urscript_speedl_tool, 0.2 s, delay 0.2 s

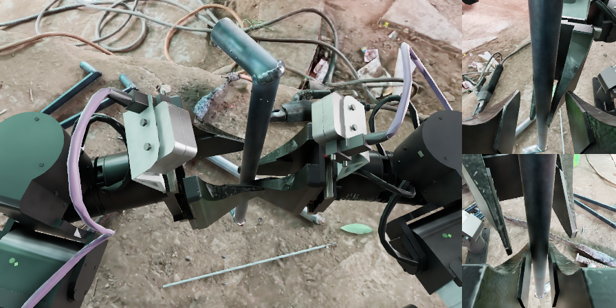R 20 388 134, -100 0 8, 8 3 100, 19. L 17 351 136, 97 2 24, 24 -1 -97, 53. Camera 696, 0 92 39, 100 0 0

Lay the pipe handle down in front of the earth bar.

speedl(in_tool([-0.001, 0.000, 0.000, 0.00, 0.00, 0.00]), a=5) # right
rq_move(255) # right
speedl(in_tool([0.004, -0.004, -0.006, 0.02, 0.03, 0.00]), a=5) # left
rq_move(255) # left
